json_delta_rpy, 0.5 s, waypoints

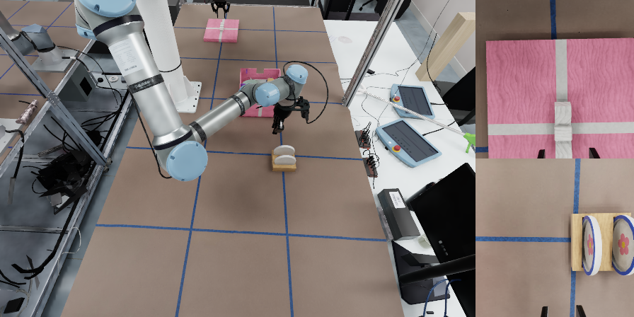R 539 -376 163, -13 3 -99, 1 -100 -3, 33. L 196 754 115, -1 -1 -100, -100 1 1, 49. Camera 401 -1120 1004, -2 56 -83, 100 4 0

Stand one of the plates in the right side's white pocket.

{"right": {"position": {"x": 37.0, "y": -109.1, "z": 4.3}, "rotation": {"roll": 0.8, "pitch": -7.0, "yaw": 0.0}}, "left": {"position": {"x": -0.1, "y": 0.1, "z": 0.0}}}
